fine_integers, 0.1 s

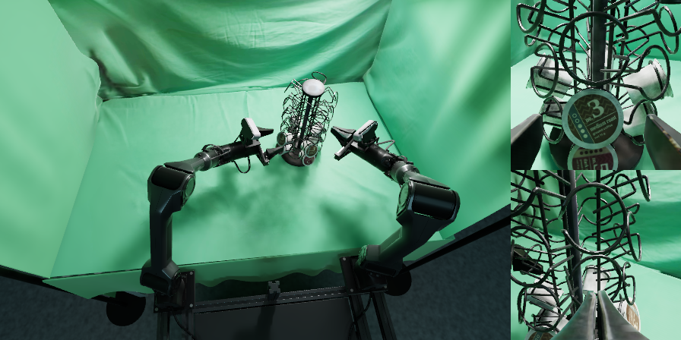R 392 -243 206, 77 62 -15, 62 -78 -1, 0. L 425 -56 128, 32 -93 -16, -94 -33 2, 74. Camera -163 46 991, 48 -3 -87, -8 -100 -1
39185,-24300,20636,-19860,-6825,-16981,0,42531,-5624,12831,15971,-11080,13366,7398

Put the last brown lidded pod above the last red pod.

39189,-24296,20631,-19863,-6821,-16981,0,41885,-3788,13532,16247,-10942,13455,7376
